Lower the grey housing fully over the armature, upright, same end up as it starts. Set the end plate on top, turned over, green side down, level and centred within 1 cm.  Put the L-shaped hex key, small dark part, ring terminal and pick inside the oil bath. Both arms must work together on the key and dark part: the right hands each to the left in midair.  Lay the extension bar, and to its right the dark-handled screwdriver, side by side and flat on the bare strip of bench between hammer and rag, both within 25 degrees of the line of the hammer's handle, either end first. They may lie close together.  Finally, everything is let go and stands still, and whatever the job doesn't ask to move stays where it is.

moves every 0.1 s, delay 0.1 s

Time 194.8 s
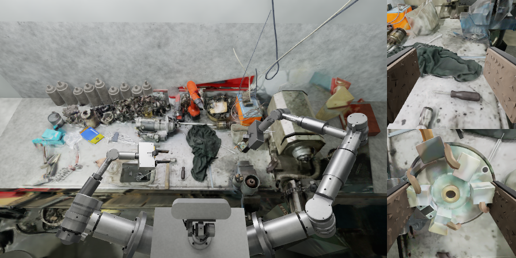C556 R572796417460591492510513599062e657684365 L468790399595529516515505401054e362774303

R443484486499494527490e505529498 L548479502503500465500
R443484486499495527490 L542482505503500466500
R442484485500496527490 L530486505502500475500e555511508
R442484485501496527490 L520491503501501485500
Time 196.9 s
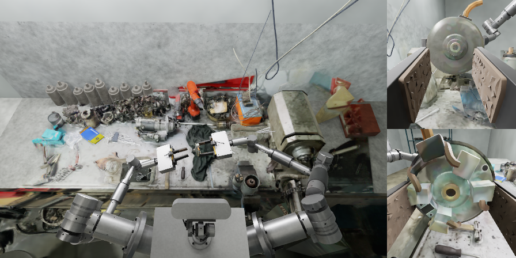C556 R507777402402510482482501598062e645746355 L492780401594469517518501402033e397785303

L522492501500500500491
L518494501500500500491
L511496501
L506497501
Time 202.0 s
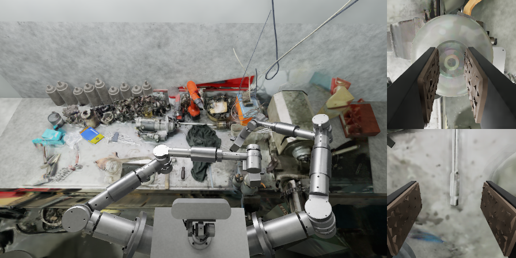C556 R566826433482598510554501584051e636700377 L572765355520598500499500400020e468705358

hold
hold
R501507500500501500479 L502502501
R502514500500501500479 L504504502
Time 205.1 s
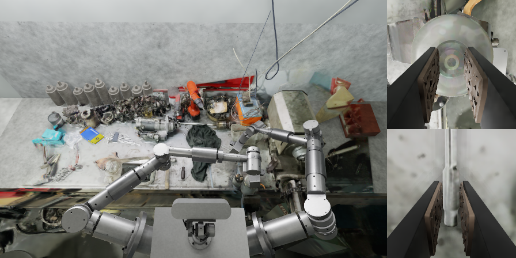C556 R567842434482598510555501583014e632711377 L574770356520598500499501400020e468702358

L500504499
L500504500
L500504500e498494502
L500504500e498492502
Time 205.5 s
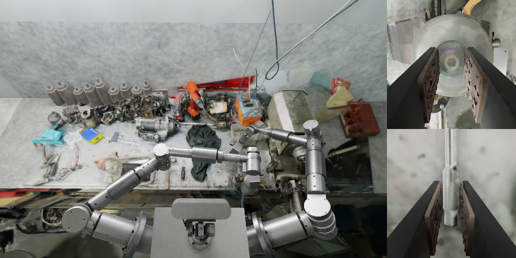C556 R567842434482598510555501583014e632711377 L574772356520598500499500400020e467702358

L499502500
L499502500
L500503500
hold
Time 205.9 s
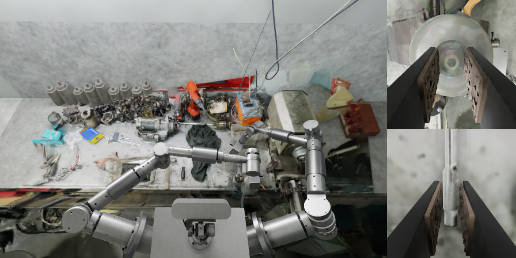C556 R567842434482598510555501583014e632711377 L574772355521598500499500400020e467701358

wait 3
L500500500500499500514
L500500500500499500513
L500500500500500500505
hold
hold
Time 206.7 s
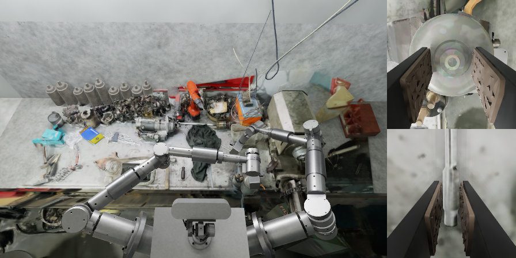C556 R567842434482598510555501583014e632711377 L574772356521598500500500400032e467701358

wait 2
L500493500
L499486500
R506498496498499500490 L498476500
R512497493496498499490 L498468501
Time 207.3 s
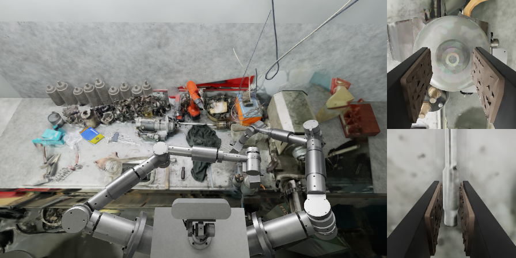C556 R567841433482598510555502584014e633711376 L573769356521598500500500400032e466699359

R521495490494498499490 L479475508500499498500
R526492487492498500490 L459486515501498496500
R519475490494499500490 L448494521501497496500
R509459494496500500490 L443497524501496496500
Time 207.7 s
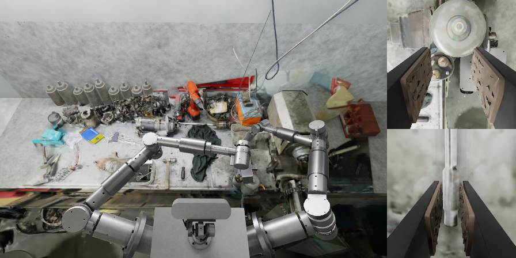C556 R576838428483599500552509585014e638709375 L562759359525597501501501400032e454697369

R498451496499501500490 L441499522501496495540
R489449496500503499490 L441502520501497495540
R470466489501508499490 L441505518500497496526e434528515
R455484481501513499490 L440507516500496496506e433532508
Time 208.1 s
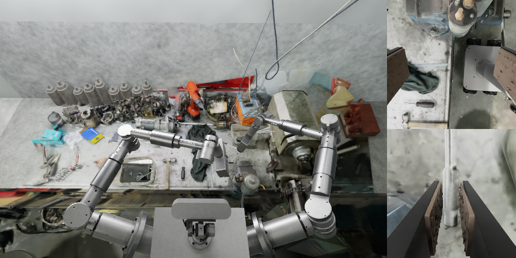C556 R573819426484599499557510582014e641696375 L537759367531595504506502400074e426703380

R446493476501514499490 L440510513500496495500
R443499474501515499490e459485513 L440512512501496495500
R440499475502516499490e452486513 L440513512501496496500
R440498475502516499490 L440513512500496496500
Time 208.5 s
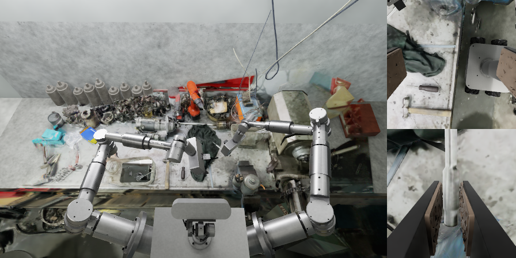C556 R550816416486599504576508565014e627690379 L511763372537593507511503401077e396714381

R440499473502515500490 L439512512500496495500e427527473
R440500473502515500490 L438513512500496495500e427526465
R441500473502515500490 L439514511500496496500
R440500473502515500490 L439513511500496496500
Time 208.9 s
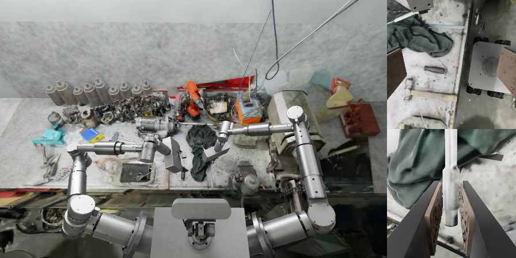C556 R525816404488599510590506543014e605688382 L486768377544590510516503401077e365722369

R440500473502515500490e436497492 L438513511500496496500
R441500472502515500490e436498488 L438513510499496496500e439502439
R441499472503515501490 L438513510499496495500e446499435
R441500472502516501490 L439514509499496495500
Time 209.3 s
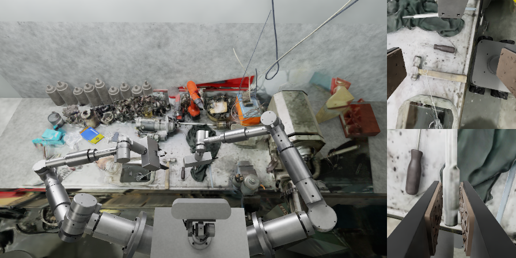C556 R500816394491598516598506518014e580688378 L460772382550586512520503402077e338723346

R449508476502513501490 L440514509499496496500
R458516479502510501490 L443513508499496496500
R472529486501506500490 L459509506499497498500
R484541491 L475507503499497499500e492498476
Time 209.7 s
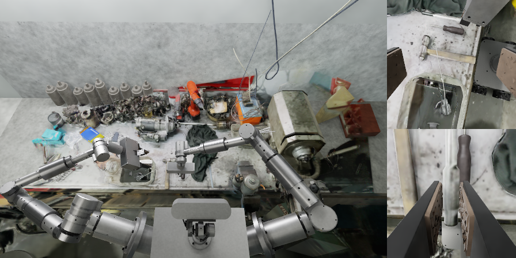C556 R479821385493598521600507499014e560695370 L437777386555583514523501403077e322717323

R492544494 L489503501e497503487
R495541497 L497502499
R498528498
R500515498
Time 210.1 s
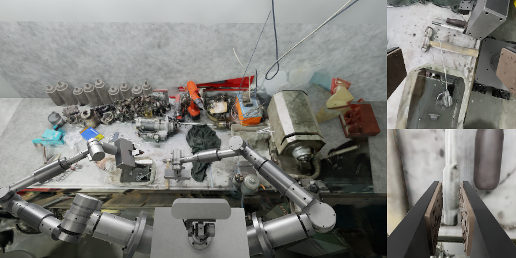C556 R476838384494598521600507499014e553709365 L432778387555582515525500403077e320716317

R501508499
R500505500
R500502500
hold
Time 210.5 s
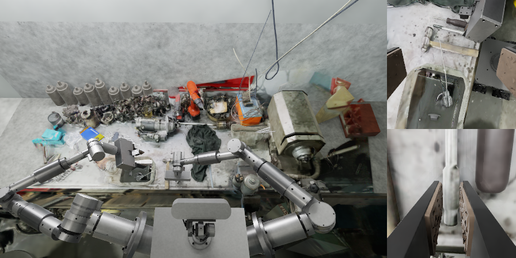C556 R476841384494598521600506498014e553712364 L432778387555582515525500403077e320716317

hold
hold
R500500500500501500514
R500500500500501500509
hold
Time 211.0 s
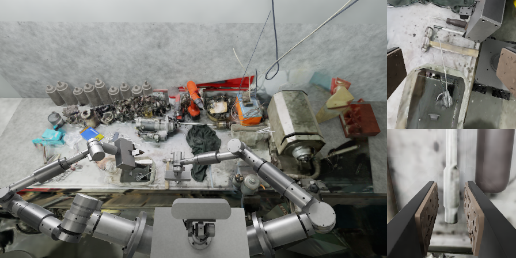C556 R476841384494598521600507498023e553712364 L432778387555582515525500403077e320716317

hold
hold
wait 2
R500487500
R500474500
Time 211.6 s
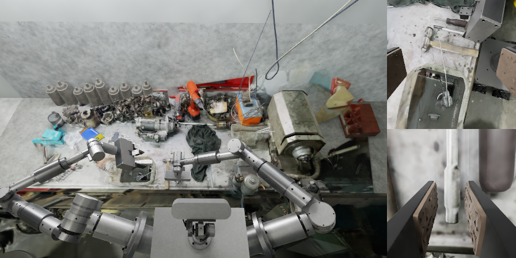C556 R476840383494598521600506498023e553710365 L432778387555582515525500403077e320716317

R501456502
R503443503
R511442507501499500540
R520446511501500500540
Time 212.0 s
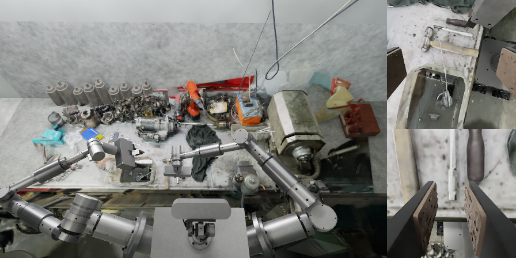C556 R477821383494598521600506498032e558696369 L432778387555582515525500403077e320716317

R529452515500500500536
R534457517500500501516
R526470514
R516482509
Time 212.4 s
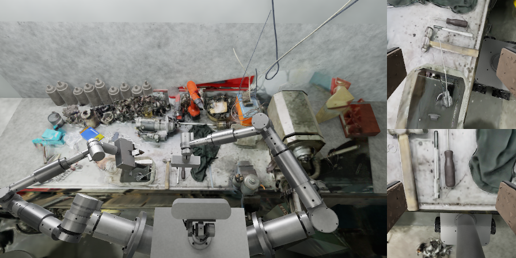C556 R489802389494598521600507498078e570680374 L432778387555582515525500403077e320716317

R507492503
R501498500e498495498
Re497496498
hold
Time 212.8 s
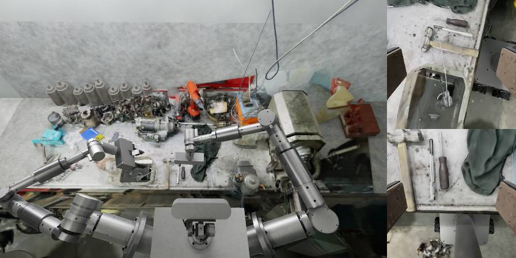C556 R492799390493598521600507498078e574676375 L432778387555582515525500403077e320716317

hold
hold
hold
hold
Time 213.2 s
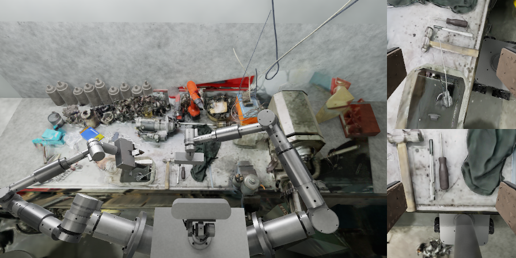C556 R492799390493598521600507498078e573676375 L432778387555582515525500403077e320716317

hold
hold
hold
hold
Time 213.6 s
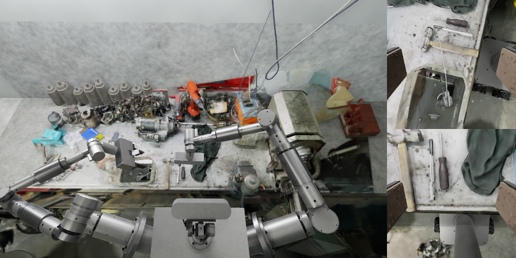C556 R492799390493598521600507498078e573676375 L432778387555582515525500403077e320716317

hold
hold
hold
hold
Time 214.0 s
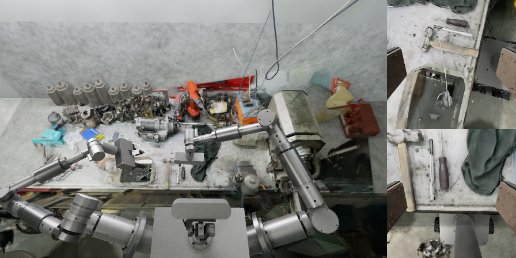C556 R492799390493598521600507498078e573676375 L432778387555582515525500403077e320716317

done
